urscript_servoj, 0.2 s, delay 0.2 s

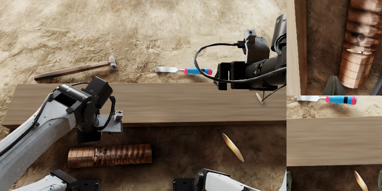R joints -14 76 97 -84 -6 -12, 271 -276 620, 46 0 -89, -1 -100 -1, 98. L joints -28 74 56 -74 -3 54, 174 146 432, 1 5 -100, -99 -14 -2, 0. Camera 2 1 1015, 48 -4 -88, -2 -100 4
servoj([-0.2397, 1.3297, 1.6914, -1.4668, -0.1124, -0.2028]) # right
rq_move(0) # right
servoj([-0.4919, 1.2846, 0.9859, -1.2887, -0.0470, 0.9348]) # left
rq_move(255) # left

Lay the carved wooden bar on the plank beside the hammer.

servoj([-0.7775, 1.2437, 0.8475, -1.1891, -0.0422, 0.7225]) # left
rq_move(47) # left
